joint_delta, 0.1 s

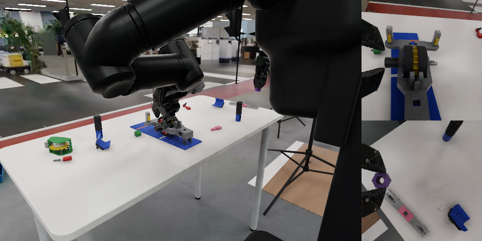R joints -87 -87 100 -86 -24 29 66, 366 -576 128, 4 16 -99, 80 -59 -6, 27. L joints -51 51 -88 -137 -4 67 -7, 430 77 90, 65 -31 -70, -73 3 -69, 33. Camera -232 644 403, 65 -68 -34, -72 -70 0

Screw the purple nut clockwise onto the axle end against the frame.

R491500492513529400529473 L516472465517463523541501
